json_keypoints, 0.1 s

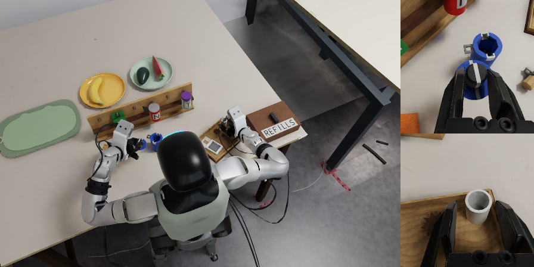R 316 -276 24, 88 21 -43, 22 -98 -1, 40. L 296 79 121, 49 -65 -58, -79 -61 1, 22. Camera -331 101 1104, 49 -21 -84, -38 -93 1
{"right": {"points": [210.6, -300.8, 75.6, 309.3, -247.1, 24.0, 322.5, -305.1, 23.2]}, "left": {"points": [237.3, 156.8, 190.6, 279.7, 66.3, 121.1, 312.8, 91.6, 120.9]}}

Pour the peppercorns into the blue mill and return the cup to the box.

{"right": {"points": [210.6, -301.4, 77.9, 310.0, -247.6, 27.4, 323.1, -306.6, 26.6]}, "left": {"points": [237.2, 156.7, 190.7, 288.2, 72.8, 121.1, 304.1, 84.9, 121.0]}}
